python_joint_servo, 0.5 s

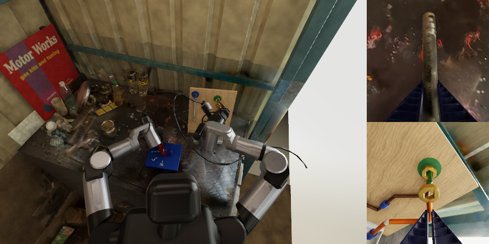R joints -113 -75 86 -109 -43 82 -51, 584 -299 265, 88 -34 -34, 4 -65 76, 7. L joints -99 42 -82 -74 64 63 -1, 614 85 43, 64 2 -76, 33 -91 26, 22. Camera -115 -40 1040, 63 -4 -78, -6 -100 0
right.servo_j([-1.965, -1.303, 1.501, -1.908, -0.749, 1.424, -0.892])
right.gripper.move(0.007)
left.servo_j([-1.724, 0.737, -1.428, -1.283, 1.117, 1.091, -0.009])
left.gripper.move(0.022)

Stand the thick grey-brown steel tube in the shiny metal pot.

right.servo_j([-1.950, -1.315, 1.502, -1.900, -0.722, 1.384, -0.917])
right.gripper.move(0.000)
left.gripper.move(0.000)
